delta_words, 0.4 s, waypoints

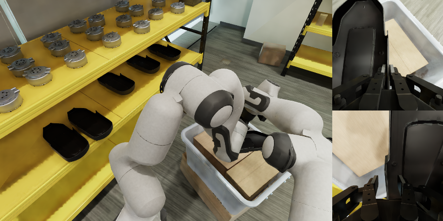R 380 926 755, -35 93 -8, 8 -5 -100, 35. L 354 936 616, 56 83 7, 8 3 -100, 7. Camera 959, 0 72 70, 100 1 0

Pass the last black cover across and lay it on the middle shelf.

R right 9 up 50 near 5 tipaway 0 open 1 L right 0 close 7
